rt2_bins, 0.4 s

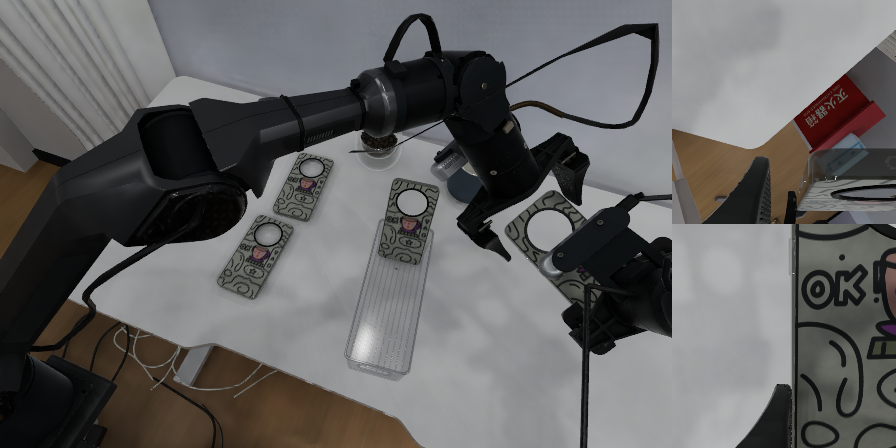R 316 -264 260, 50 -5 -86, 72 -53 45, 80. L 368 -169 280, 1 -62 -78, 72 -54 44, 97. Camera 19 -41 713, 51 19 -84, 34 -94 0

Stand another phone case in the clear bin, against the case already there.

0 128 128 128 128 128 128 78 128 128 128 128 127 128 7
